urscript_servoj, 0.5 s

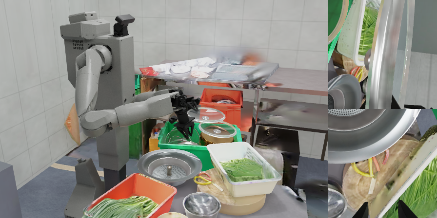R joints -33 -49 38 105 38 24 82, 591 -239 302, 26 13 -96, 46 85 25, 28. L joints -10 13 -3 -119 111 23 -38, 543 126 308, 79 -53 -31, 26 -17 95, 13. Torso joints -151. Base. Camera 970 -1719 1010, -31 89 -34, 94 33 0
servoj([-0.5818, -0.8600, 0.6629, 1.8254, 0.6613, 0.4249, 1.4363]) # right
rq_move(174) # right
servoj([-0.1704, 0.2208, -0.0570, -2.0853, 1.9354, 0.4073, -0.6611]) # left
rq_move(217) # left
set_torso([-0.151])
set_base([0.000, 0.000, 0.0000])

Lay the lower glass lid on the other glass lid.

servoj([-0.6531, -0.8245, 0.7733, 1.5789, 0.7842, 0.6281, 1.3187]) # right
rq_move(175) # right
servoj([-0.1191, 0.2058, 0.0343, -2.0116, 1.9372, 0.3135, -0.7248]) # left
rq_move(255) # left
set_base([0.000, 0.000, 0.0001])
